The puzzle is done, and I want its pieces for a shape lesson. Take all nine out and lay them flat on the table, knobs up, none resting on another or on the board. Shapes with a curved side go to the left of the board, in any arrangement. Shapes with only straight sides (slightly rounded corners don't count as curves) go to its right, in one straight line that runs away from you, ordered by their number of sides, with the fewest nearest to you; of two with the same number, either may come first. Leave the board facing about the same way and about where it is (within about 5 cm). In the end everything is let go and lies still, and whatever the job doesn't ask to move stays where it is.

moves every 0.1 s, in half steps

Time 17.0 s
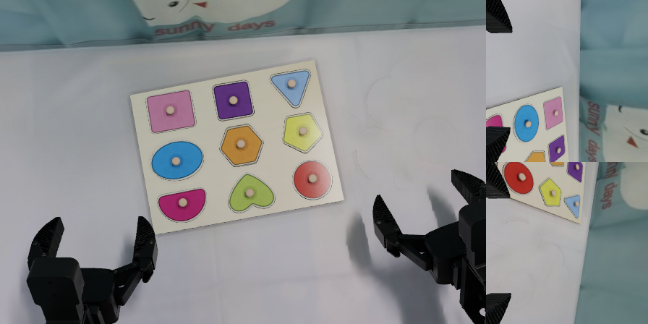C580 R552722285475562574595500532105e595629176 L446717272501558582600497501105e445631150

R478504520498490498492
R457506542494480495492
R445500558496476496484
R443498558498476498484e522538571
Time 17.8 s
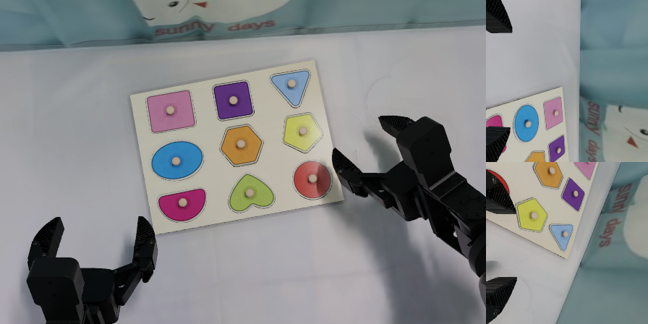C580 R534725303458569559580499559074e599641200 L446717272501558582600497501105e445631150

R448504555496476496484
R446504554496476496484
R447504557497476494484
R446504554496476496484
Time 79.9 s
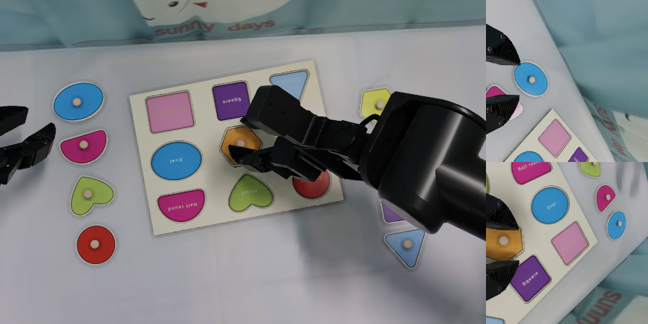C580 R492730302442577526540500592037e593644245 L421715303533576556586500450037e399630191

R486504498
R488504497
R492502499
R496500502
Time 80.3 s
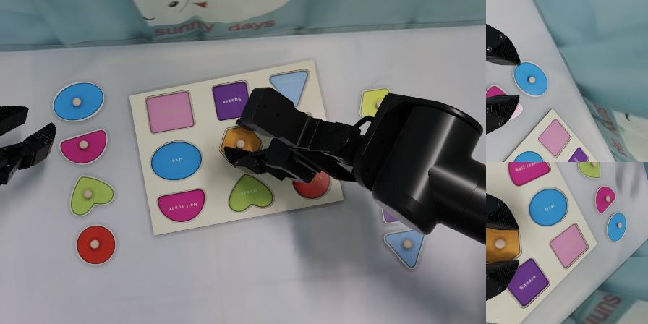C580 R491731301442577525540500592037e592645245 L421715303533576556586500450037e399630191

hold
hold
hold
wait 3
R500512496500498500492
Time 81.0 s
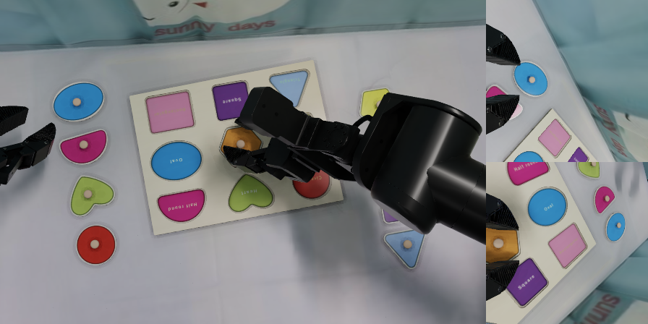C580 R490731302441577526540500592036e592645245 L421715303533576556586500450037e399630191

R501522494500498500492
R503520494500500500484
R500510496500500500484
R500506496500500500484
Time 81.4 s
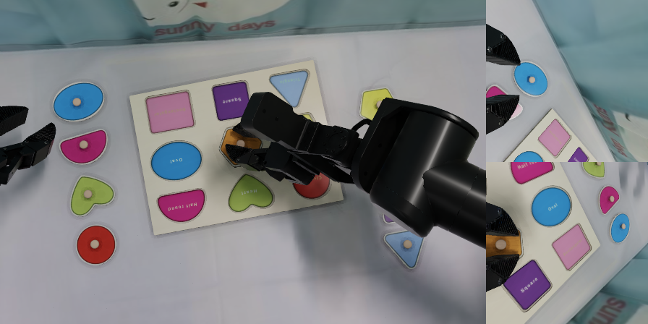C580 R490734301441577526539499592019e591645245 L421715303533576556586500450037e399630191

R500502498500500500486
R500502498500500500489
R500502498500500500491
R502492498498500500492
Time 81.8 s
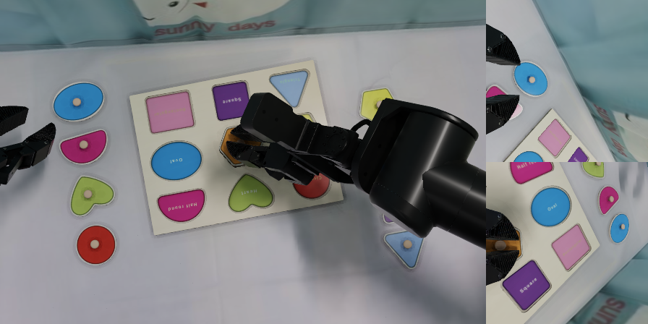C580 R490734301441576525539500592012e591645245 L421715303533576556586500450037e399630191

R502484496498500500495
R514466504500500500495
R525454507
R519470506
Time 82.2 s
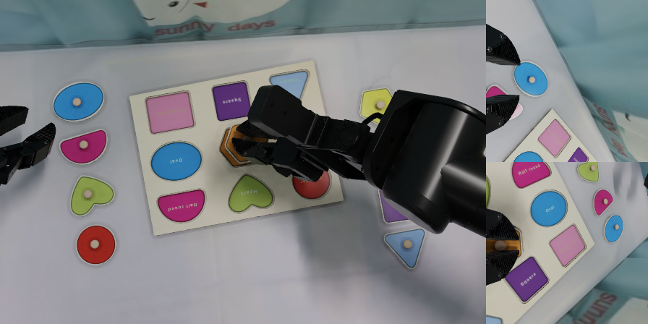C580 R493727302441577525539500592012e595644245 L421715303533576556586500450037e399630191

R508490503
R504502496
R504502498
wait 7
R524500517
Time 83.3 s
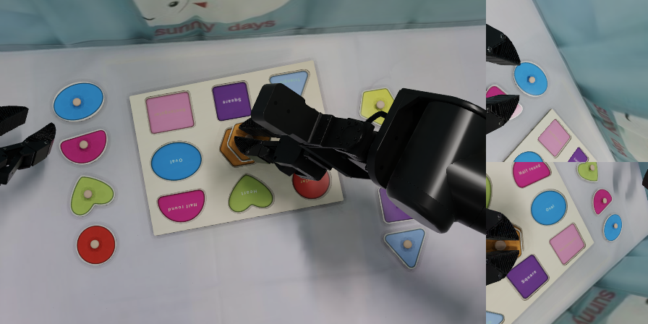C580 R493727302441577525539500592012e596643245 L421715303533576556586500450037e399630191

R549500534500502500490
R563500547
R561500547502504500490
R561500547
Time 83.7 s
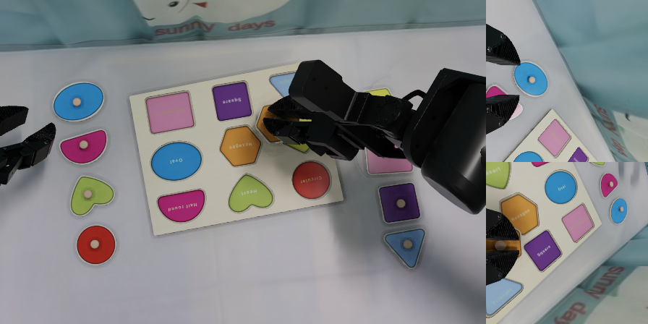C580 R505727310441576526540500592012e602640246 L421715303533576556586500450037e399630191

R559500545
R559500545500504498490
R561498547
R559498545
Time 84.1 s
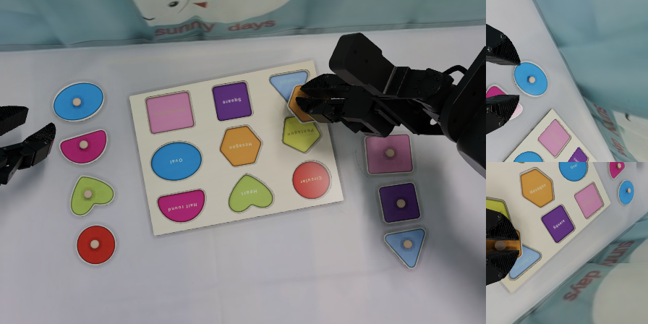C580 R518727318442577526541500591012e606636248 L421715303533576556586500450037e399630191

R561498547502504500490
R561500547
R559500545
R557506545
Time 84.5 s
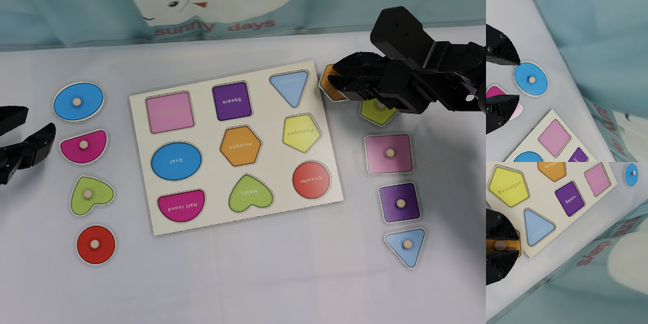C580 R529727326442576527543500590012e609633249 L421715303533576556586500450037e399630191

R552510540502504500490
R547512533
R530506523
R522510521
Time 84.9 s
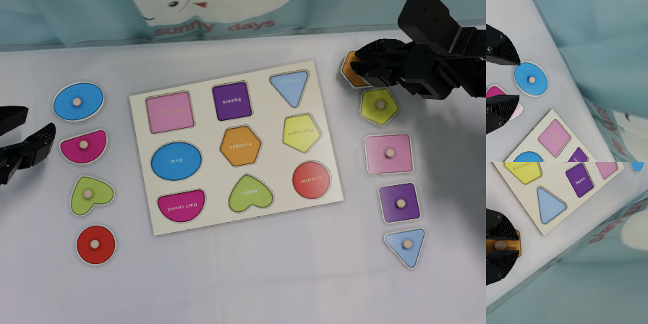C580 R537729332442576529544500590012e609633251 L421715303533576556586500450037e399630191

R516512516
R515516512
R509512509
R507510507
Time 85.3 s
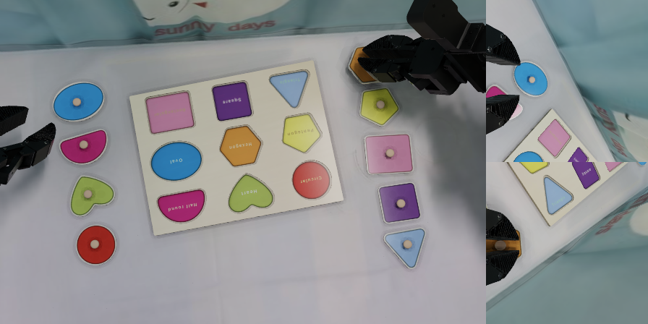C580 R541732334442576529545500590012e607633252 L421715303533576556586500450037e399630191

R501506506
R500508504
R498510502
R500512502
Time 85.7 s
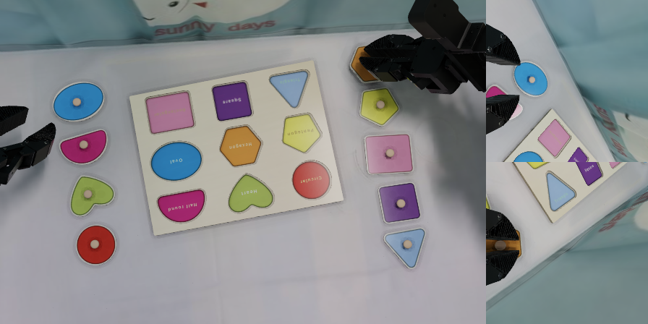C580 R541733335442576529545500590012e606634252 L421715303533576556586500450037e399630191

R500512502
R498506502
hold
hold
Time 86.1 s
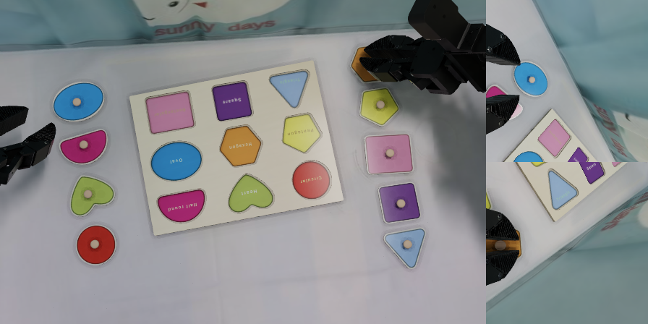C580 R541734335442576529545500590012e605634253 L421715303533576556586500450037e399630191

hold
R498500500500500500527
R498498500500500500527
R500488500500500500522
R500480500500500500509
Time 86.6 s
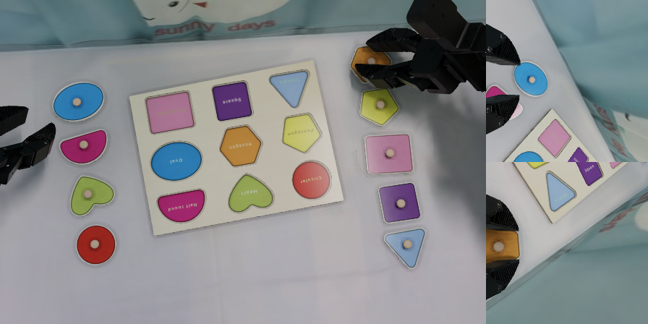C580 R541733335442576529544500590036e607633252 L421715303533576556586500450037e399630191

R513460495
R523444491
R546436481
R559434472
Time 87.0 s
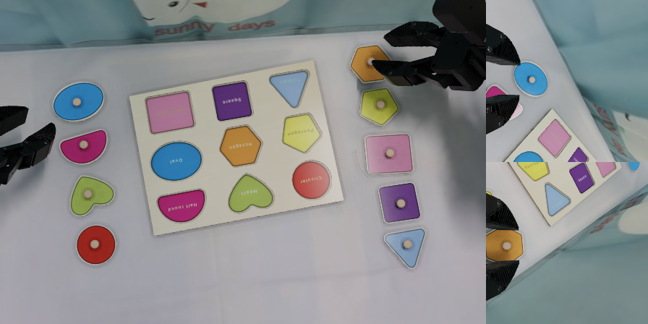C580 R547721332442576529544500590037e616627249 L421715303533576556586500450037e399630191

R568444467
R564450469
R536472480
R513492493
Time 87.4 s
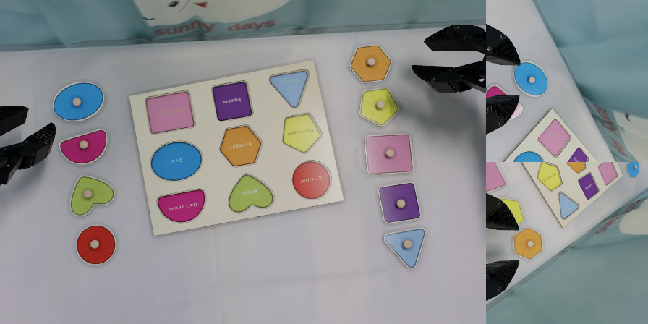C580 R557714327442576529544500590037e626617245 L421715303533576556586500450037e399630191

R496500498
hold
hold
hold
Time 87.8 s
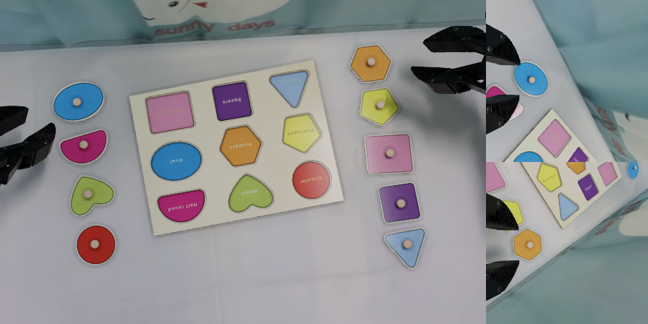C580 R557714327442576529544500590037e626617245 L421715303533576556586500450037e399630191

hold
hold
hold
hold
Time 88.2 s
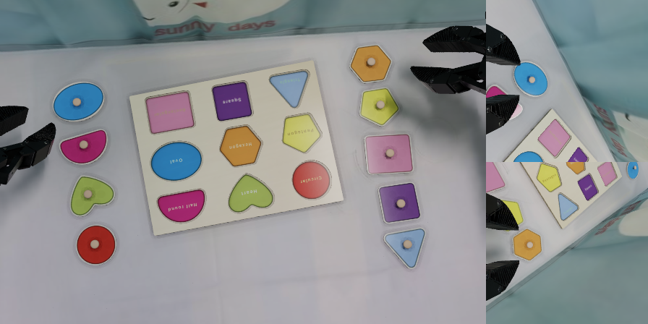C580 R557714327442576529544500590037e626617245 L421715303533576556586500450037e399630191

hold
hold
hold
hold
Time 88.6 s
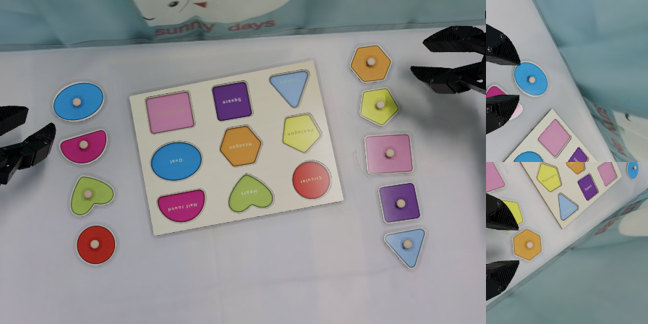C580 R557714327442576529544500590037e626617245 L421715303533576556586500450037e399630191

done
